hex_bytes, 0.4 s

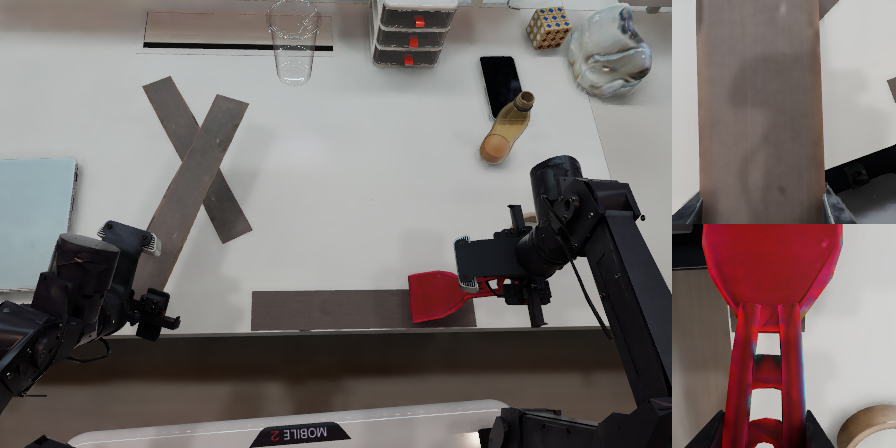R 298 744 253, -10 100 -1, -3 1 100, 36. L -216 730 218, 14 88 45, 96 0 -28, 57. Camera 859, 7 91 41, 100 -7 0

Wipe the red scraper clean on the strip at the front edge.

6AA87A7E967793BBFAC59995B8A95F7E77EF8217E2
